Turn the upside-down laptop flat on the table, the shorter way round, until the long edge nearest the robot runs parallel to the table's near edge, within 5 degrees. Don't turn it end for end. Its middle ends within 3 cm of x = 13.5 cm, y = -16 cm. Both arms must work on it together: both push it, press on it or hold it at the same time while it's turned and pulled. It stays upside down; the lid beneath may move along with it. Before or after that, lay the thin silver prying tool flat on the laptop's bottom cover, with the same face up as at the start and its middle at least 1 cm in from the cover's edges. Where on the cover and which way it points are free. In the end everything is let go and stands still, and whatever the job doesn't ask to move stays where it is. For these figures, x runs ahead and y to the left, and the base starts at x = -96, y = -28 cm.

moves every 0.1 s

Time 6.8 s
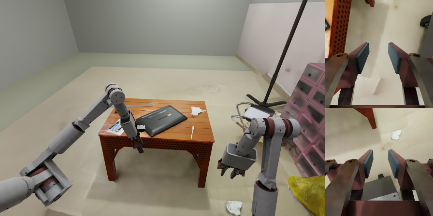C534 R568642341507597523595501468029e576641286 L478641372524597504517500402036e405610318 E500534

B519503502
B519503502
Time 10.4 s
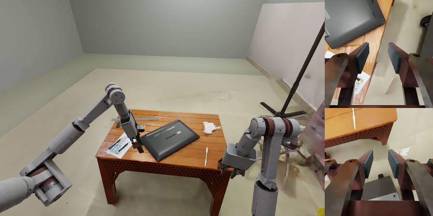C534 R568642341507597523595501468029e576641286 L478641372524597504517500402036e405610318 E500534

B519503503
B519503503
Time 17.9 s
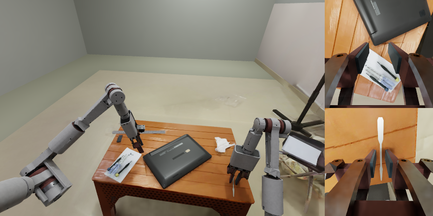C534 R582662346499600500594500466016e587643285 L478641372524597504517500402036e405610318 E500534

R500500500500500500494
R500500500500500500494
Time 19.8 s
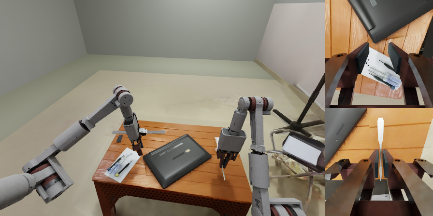C534 R568649358500600499599500487007e581631300 L476646372515599501505500400036e407607320 E500534

R467499528500488500500 L499508501500506504500
R467499528500488500500 L499508501500506504500
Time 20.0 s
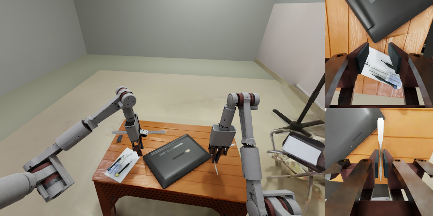C534 R561649364500600499600500497007e578627303 L476648372512599501500501400036e408606321 E500534

R466499528500487500500 L498508502500505504500
R467498528500488500500 L499507502500505504500
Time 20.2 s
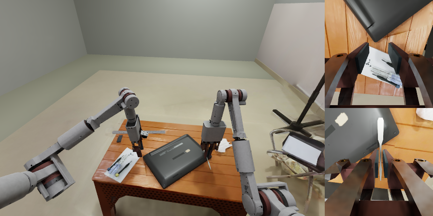C534 R553649370500600499600500506007e574623306 L476650373509600500496500400036e409605321 E500534

R469498527500489500500 L499507502500506504500
R471499525500489500500 L499507501500505504500
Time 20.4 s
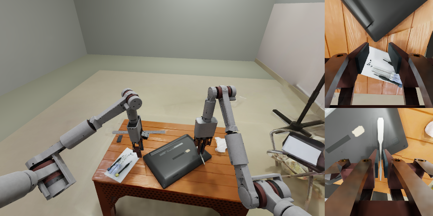C534 R547649376500600499599500515007e571618309 L476651373506600500492500400036e410604322 E500534

R473499523500490500500e494477515 L499507501500504504500
R477502520500491500500e496480513 L499506501500504503500
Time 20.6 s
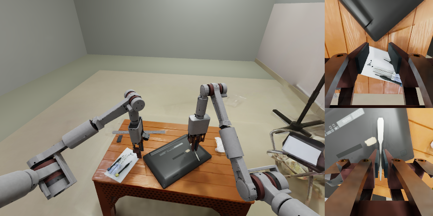C534 R541649381500600500597500522007e570613312 L475652373503600500489500401036e410604322 E500534

R481505518500492500500 L499505501500504502500
R487509512500495500500 L500504501500503502500
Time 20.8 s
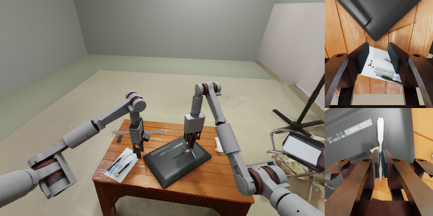C534 R537651384500600500596500527007e569610314 L475653374502600500486500401036e411603322 E500534

R493514505500496500500 L499503501500502502500
R497511501 L500502500
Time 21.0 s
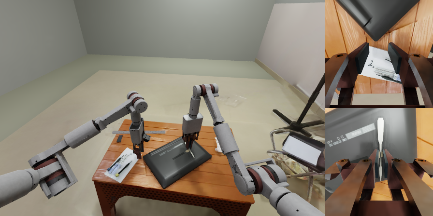C534 R536653385500600500596500530007e568610314 L475654374501600500485500401036e412603322 E500534

R500507499 L500502500e505504498
R500503500 Le505504498
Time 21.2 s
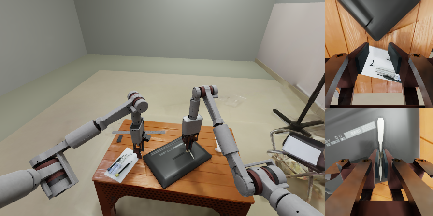C534 R536654385500600500595500530007e568611313 L475654374501600500485501401036e412603322 E500534

hold
hold
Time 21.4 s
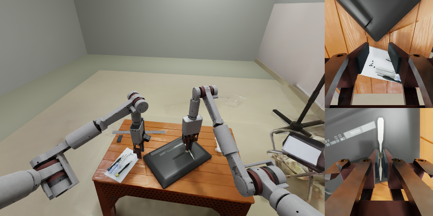C534 R536654385500600500595500530007e568611313 L475654374501600500485500401036e413604322 E500534

hold
R500500500500500500529
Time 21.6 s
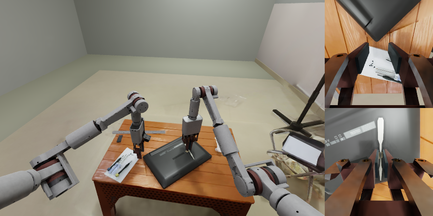C534 R536654385500600500595500530012e568611313 L475654374501600500485500401036e413604322 E500534

R500499500500500500529
R500499500500500500519
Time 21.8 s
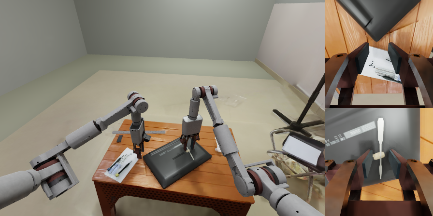C534 R536654385500600500595500530033e568611313 L475654374501600500485500401036e413604322 E500534

hold
hold
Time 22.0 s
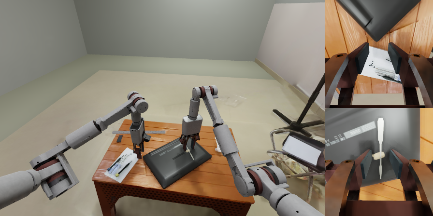C534 R536654385500600500595500530035e568611313 L475654374501600500485500401036e412604322 E500534

hold
R500496500
R500493500 L500500500500501500500
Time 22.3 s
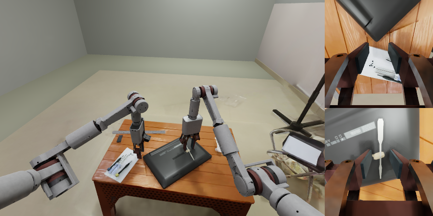C534 R536654385500600500595500530035e568610314 L475654374501600500484500401036e412604322 E500534

R507488499499492499500
R514485497498483498500
